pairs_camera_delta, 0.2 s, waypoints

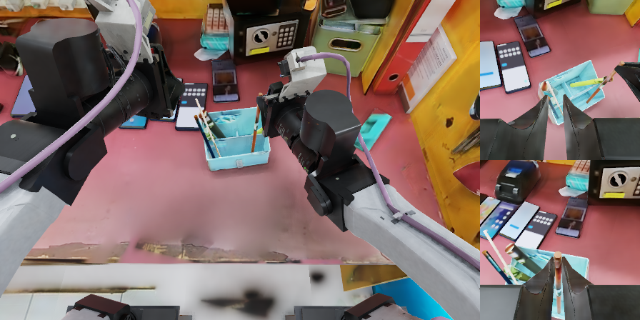R 43 -116 556, -40 -74 53, 91 -29 29, 7. L -108 -124 484, 38 -59 71, 92 22 -31, 15. Camera 667, 0 -46 -89

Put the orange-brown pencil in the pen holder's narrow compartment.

R: position x=+1 y=+18 z=+36 rotation rx=-2.1 ry=+0.7 rz=-0.4 grip=-7 | L: position x=+0 y=+0 z=+0 grip=+1
